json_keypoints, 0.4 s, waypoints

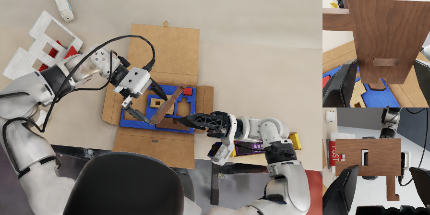R 220 -54 166, -5 98 19, -13 -20 97, 64. L 233 20 153, -37 -80 -48, -90 43 -1, 64. Camera 83 -21 684, 29 6 -96, 19 -98 0
{"right": {"points": [226.1, -171.9, 142.9, 225.7, -46.0, 125.7, 214.7, -62.7, 206.8]}, "left": {"points": [277.9, 115.3, 210.3, 195.6, 37.6, 152.6, 271.2, 2.0, 153.2]}}

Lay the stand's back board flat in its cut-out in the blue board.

{"right": {"points": [225.7, -126.1, 153.7, 226.2, 0.3, 139.4, 215.8, -18.6, 221.0]}, "left": {"points": [278.1, 115.2, 210.3, 214.2, 28.9, 152.7, 252.5, 10.8, 153.0]}}
